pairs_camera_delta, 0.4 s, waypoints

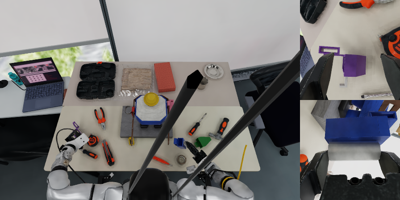R 192 225 853, -55 -57 61, -39 -47 -79, 64. L -374 190 918, 5 -38 93, 57 77 28, 55. Camera 981, 0 -49 -87

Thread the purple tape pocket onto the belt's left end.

R: position x=-17 y=+23 z=-12 rotation rx=+0.3 ry=-9.4 rz=+3.4 grip=-42 | L: position x=-45 y=+34 z=+16 rotation rx=+1.0 ry=-9.4 rz=+1.1 grip=-1
